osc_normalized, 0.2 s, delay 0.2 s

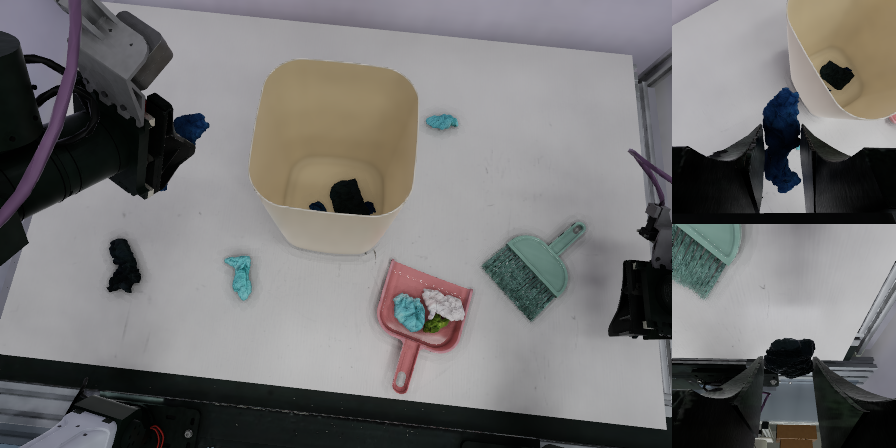R 229 -426 99, 0 0 -100, 1 -100 0, 42. L 351 203 324, 73 -39 -56, -49 -87 -2, 33. Camera 153 16 746, 28 2 -96, 11 -99 2

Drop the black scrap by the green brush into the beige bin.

[0.053, 0.126, 0.112, 0.015, -0.093, 0.024, 0.23, 0.034, -0.142, 0.047, -0.015, -0.015, -0.024, 0.41]
